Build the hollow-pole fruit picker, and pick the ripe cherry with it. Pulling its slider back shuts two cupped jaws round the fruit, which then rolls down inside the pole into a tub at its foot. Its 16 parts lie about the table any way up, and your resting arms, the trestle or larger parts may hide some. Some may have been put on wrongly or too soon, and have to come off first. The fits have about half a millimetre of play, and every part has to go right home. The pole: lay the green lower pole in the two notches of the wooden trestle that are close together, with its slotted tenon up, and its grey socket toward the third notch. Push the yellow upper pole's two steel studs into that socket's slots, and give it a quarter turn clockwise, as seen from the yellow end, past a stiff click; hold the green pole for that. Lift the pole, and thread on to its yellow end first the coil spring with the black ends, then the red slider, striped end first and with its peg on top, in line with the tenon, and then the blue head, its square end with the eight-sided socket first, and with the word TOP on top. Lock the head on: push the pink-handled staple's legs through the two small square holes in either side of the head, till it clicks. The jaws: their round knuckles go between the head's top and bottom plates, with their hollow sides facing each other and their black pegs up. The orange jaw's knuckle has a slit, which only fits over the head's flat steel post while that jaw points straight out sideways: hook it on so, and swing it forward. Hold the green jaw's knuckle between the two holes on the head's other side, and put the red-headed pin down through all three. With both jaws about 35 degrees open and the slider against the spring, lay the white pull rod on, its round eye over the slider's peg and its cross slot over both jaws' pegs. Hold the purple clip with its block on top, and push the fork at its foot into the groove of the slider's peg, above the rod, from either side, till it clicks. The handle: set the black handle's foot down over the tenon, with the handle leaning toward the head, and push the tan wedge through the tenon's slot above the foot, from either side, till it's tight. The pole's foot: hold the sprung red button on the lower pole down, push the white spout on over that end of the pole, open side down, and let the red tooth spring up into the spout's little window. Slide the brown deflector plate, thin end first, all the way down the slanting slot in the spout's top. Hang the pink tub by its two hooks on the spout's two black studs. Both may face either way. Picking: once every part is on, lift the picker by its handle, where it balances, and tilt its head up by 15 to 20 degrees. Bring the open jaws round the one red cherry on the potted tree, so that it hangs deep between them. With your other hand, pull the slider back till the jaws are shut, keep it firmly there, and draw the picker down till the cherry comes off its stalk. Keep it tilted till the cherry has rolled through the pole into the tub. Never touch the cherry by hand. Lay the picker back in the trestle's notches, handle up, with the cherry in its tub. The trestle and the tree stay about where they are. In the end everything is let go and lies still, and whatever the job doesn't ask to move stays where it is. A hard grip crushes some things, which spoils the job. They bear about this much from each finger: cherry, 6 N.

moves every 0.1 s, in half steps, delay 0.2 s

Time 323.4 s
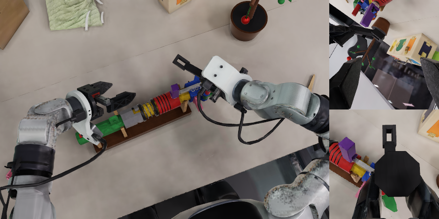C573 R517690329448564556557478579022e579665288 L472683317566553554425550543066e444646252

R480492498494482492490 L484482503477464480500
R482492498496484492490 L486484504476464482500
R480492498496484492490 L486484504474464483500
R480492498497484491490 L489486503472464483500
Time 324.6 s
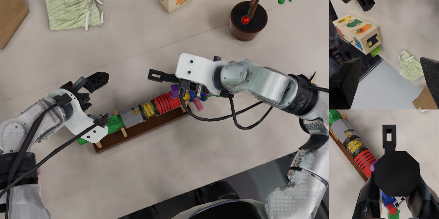C573 R504685324441574531524480595022e568656295 L461677317538570561436567462066e445641249

R475496494495482496490 L484502484466468481500e497506501
R475496494495482496490 L483506480464470480500
R476494496497482497490 L484506478467472479500
R474494496497482497490 L483504475467474479500
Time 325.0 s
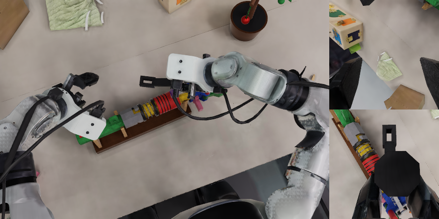C573 R500685323440577520513484598022e564653297 L457678314532579552451561438066e445641249

R474494496494482498490 L483510474465474478500
R475494494494482498490 L481514473465474478500
R477494494496484499490 L484516472466474476500
R475494494496482499490 L488520473466474474500
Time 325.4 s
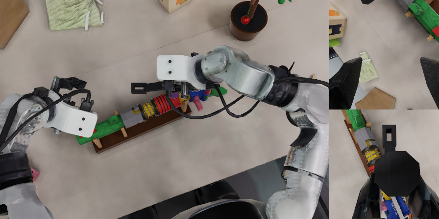C573 R495685321439579510501488599022e560652298 L453679309533585541469551420066e445643249

R473494493496482499490 L490522474466472474500
R473494493496482501490 L495524477469472473500
R475496494494482500490 L497526478469472471500
R475496494494482500490 L502530482472472470500
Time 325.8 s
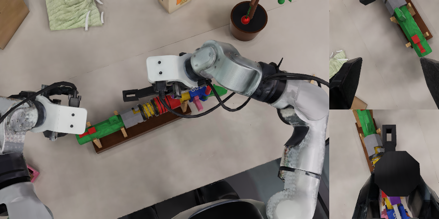C573 R490685319439579500490492599022e555651299 L450682305539587530489537408066e444644250

R475494494496482499490 L504532482474472469500
R475494494496484499490 L509534486475472467500
R475494494496484499490 L515538486478472465500
R477494494496484501490 L518536491481474467500
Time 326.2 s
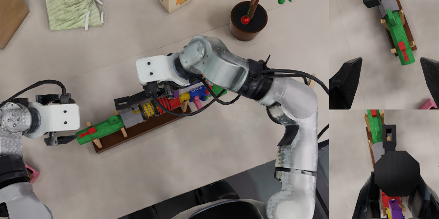C573 R486685316440579489479498598022e550651299 L450688302549584524511521403066e443647250

R480494496496486501490 L519532494485478470500
R484494497498488499490 L516526497487480475500
R489492501500494500490 L511514497493488483500
R491492501502494501490 L511512497494490485500
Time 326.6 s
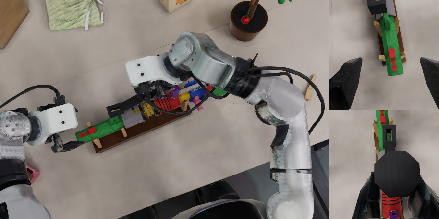C573 R482685314441578480470502595022e545652300 L451694301559577524527509404066e442650249

R492494499500494500490 L511514497494490485500
R490494497500492500490 L511516497492490485500
R490492499500494500490 L509516497492490485500
R490492499500494500490 L509516497492488485500
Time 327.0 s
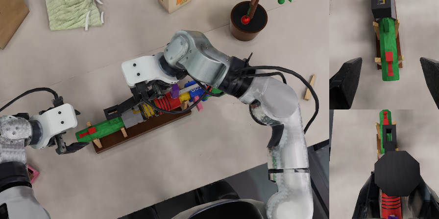C573 R481686314442578476466504594022e543652300 L452696300562574525533503406066e441652249

R492492499503494499490 L511512499494490485500
R496492501 L509508499497496491500
R497492501 L506504500497498495500
R497494501 L506500500
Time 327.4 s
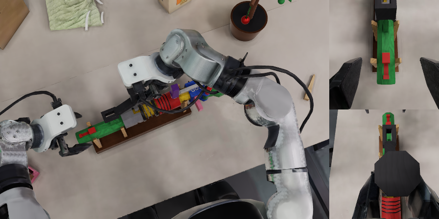C573 R479685313443578474463504593022e541652299 L453698300565571526539498408066e441653249

R497494501 L506500500
R497494501 L506500500
R500496500
hold
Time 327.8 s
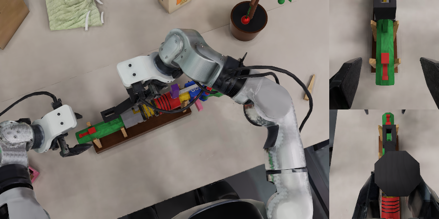C573 R479685313443578474463503593022e541652299 L453698300565571526539498408066e441653249

hold
hold
hold
hold
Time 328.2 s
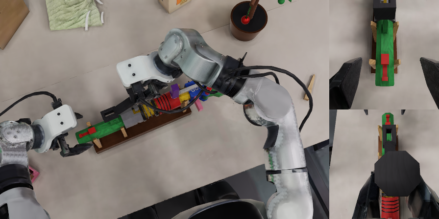C573 R479685314443578475463503593022e541651299 L453698300566570526539497408066e441653249

hold
R500504500
R502510501
R503516499
R503520497502500501490
R503516497
R501508496
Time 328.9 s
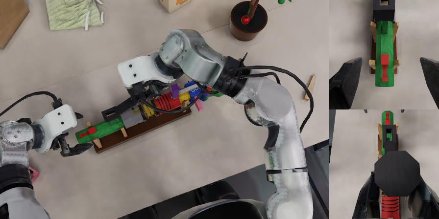C573 R480687314443578475463502593022e541652299 L454698300566570526539497408066e441653249

R499504497
hold
hold
hold
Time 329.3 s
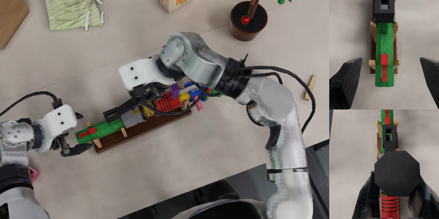C573 R480688314443579476463502593022e542653300 L454698300566570526539497408066e441653249

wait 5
R499500497500500500506
R499502496
R499502496
hold
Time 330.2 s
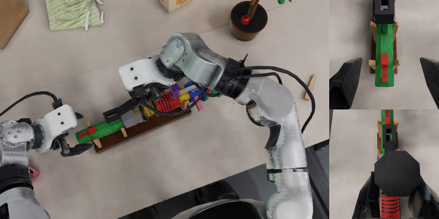C573 R480688313443579476463502593022e542653300 L454698300566570526539497408066e441653249

R500502500
hold
R500504500
R500504500
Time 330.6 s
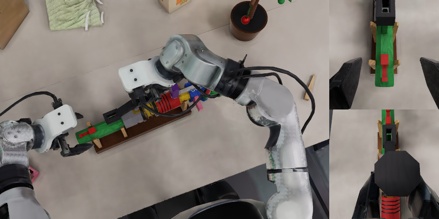C573 R480689313443579476463502593022e542653300 L454698300566570526539497408066e441653249

R500506500
R500506500
R501506498
R499506497
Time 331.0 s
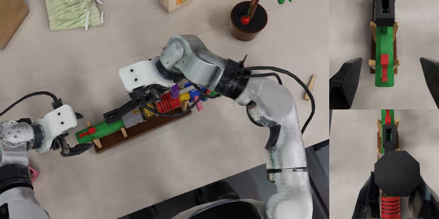C573 R480689313443579476464502593022e542654300 L454698300566570526539497408066e441653249

R501510498
R500514500
R501512498
R500512500
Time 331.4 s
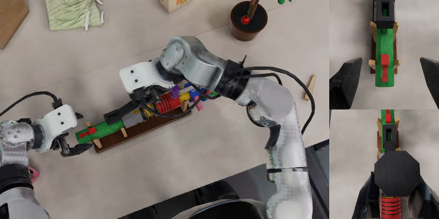C573 R480691313443579476464502593022e543655300 L454698300566570526539497408066e441653249

R501514498
R500514500
R501514498
R500516500
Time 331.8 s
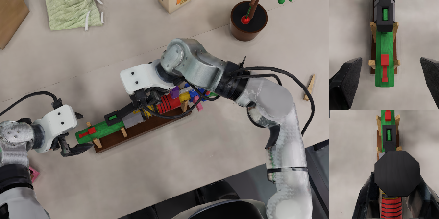C573 R480693313443578476464502593022e543656300 L454698300566570526539497408066e441653249

R501516498
R501518498
R501520498
R501518498
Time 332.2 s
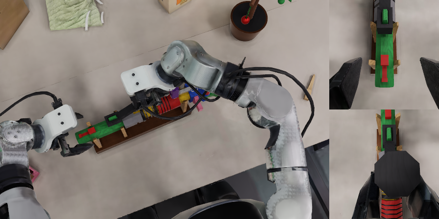C573 R480695313442578476464502593022e543657300 L454698300566570526539497408066e441653249

R501518498
R501520498
R501518498
R501514498
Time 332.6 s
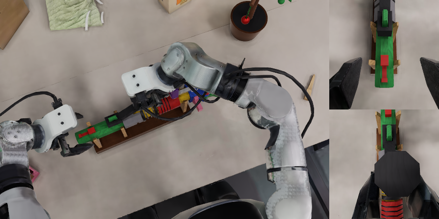C573 R480697313442578476464502593022e543658300 L454698300566570526539497408066e441653249

R501508498
R501508498
R501506498
R501506498
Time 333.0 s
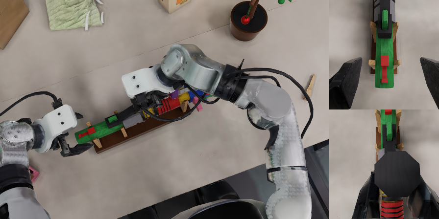C573 R480698313442578476464502593022e543659300 L454698300566570526539497408066e441653249

R501506498
R501506498
R500500500
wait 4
R500500500502500501516
R500500500502500501516
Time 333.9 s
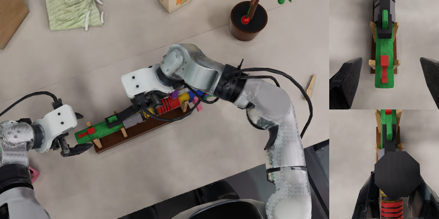C573 R480698313442578476463502593022e543659300 L454698300566570526539497408066e441653249

R500498500499500502510
R501496504
R501496504
hold
